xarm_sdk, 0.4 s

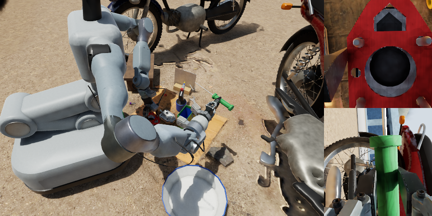R 485 -313 466, 86 50 7, -6 -3 100, 22. L 232 -10 105, 14 -26 -96, -89 -45 -1, 82. Camera -20 -871 1109, 24 66 -71, 94 -35 0
right.set_servo_cartesian([484.7, -313.2, 466.4, 85.8, 0.2, 120.3])
right.set_gripper_position(184)
left.set_servo_cartesian([232.4, -10.5, 105.0, -179.4, -17.0, -63.4])
left.set_gripper_position(686)

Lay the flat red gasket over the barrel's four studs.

right.set_servo_cartesian([484.7, -313.1, 466.4, 85.8, 0.2, 120.3])
right.set_gripper_position(5)
left.set_servo_cartesian([230.6, -10.4, 93.8, -179.5, -17.0, -63.5])
left.set_gripper_position(345)
